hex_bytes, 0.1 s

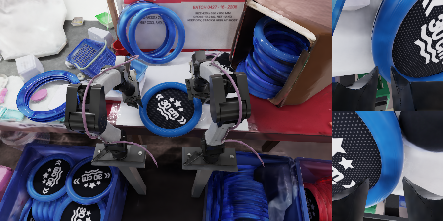R 113 807 555, -7 98 21, 99 4 12, 51. L -156 800 541, 27 94 22, 95 -29 10, 18. Camera 872, -3 84 53, 100 4 0

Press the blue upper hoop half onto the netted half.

800800800800800800661800800800800800800CA9
